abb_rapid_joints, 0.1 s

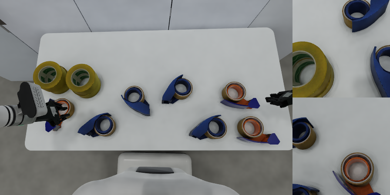R joints 16 54 -107 -62 -69 -75 128, 325 -408 179, 21 36 -91, 52 -83 -21, 15. L joints -15 -34 136 97 -123 -41 77, 272 353 170, 21 -30 -93, -92 -39 -8, 15. Camera 159 17 849, 24 4 -97, 1 -100 -4
T_ROB_R: MoveAbsJ [16.2,53.9,-107.4,-61.6,-68.6,-75.1,128.5], vmax, fine, tool0;
T_ROB_R: g_MoveTo 15.0;
T_ROB_L: MoveAbsJ [-14.8,-33.8,136.3,96.8,-123.5,-41.1,76.6], vmax, fine, tool0;
T_ROB_L: g_MoveTo 15.1;

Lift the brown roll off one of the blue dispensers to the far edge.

T_ROB_R: g_MoveTo 14.3;
T_ROB_L: MoveAbsJ [-14.6,-32.2,140.0,103.0,-120.0,-35.4,68.1], vmax, fine, tool0;
T_ROB_L: g_MoveTo 14.8;
